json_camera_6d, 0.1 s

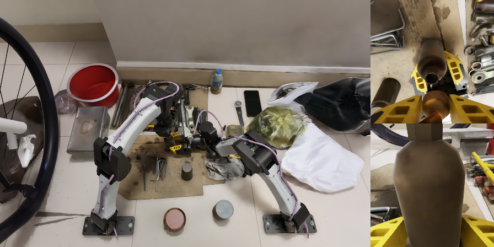R -61 91 1039, -99 12 7, -7 -86 50, 47. L -77 29 932, 3 48 88, 20 -86 47, 25. Camera 994, -1 -51 -86
{"right": {"position": [-0.061, 0.091, 1.039], "rotation": [-0.117, -0.495, -0.861, -0.065, -0.861, 0.504], "gripper": 0.047}, "left": {"position": [-0.077, 0.029, 0.932], "rotation": [-0.979, -0.165, 0.124, 0.204, -0.861, 0.465], "gripper": 0.025}}

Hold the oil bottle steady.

{"right": {"position": [-0.061, 0.091, 1.039], "rotation": [-0.113, -0.493, -0.863, -0.065, -0.863, 0.501], "gripper": 0.041}, "left": {"position": [-0.077, 0.038, 0.942], "rotation": [-0.977, -0.178, 0.118, 0.213, -0.850, 0.483], "gripper": 0.022}}
